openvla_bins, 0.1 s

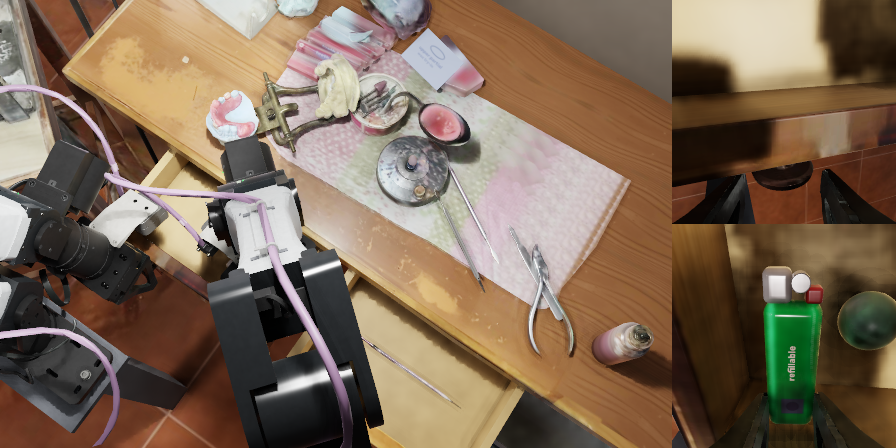R -83 78 946, -6 40 91, 59 -72 36, 22. L -255 65 959, 34 30 89, 78 43 -45, 39. Camera 887, 0 -29 -96

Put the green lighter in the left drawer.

127 129 131 128 128 128 0 128 128 128 128 128 128 108
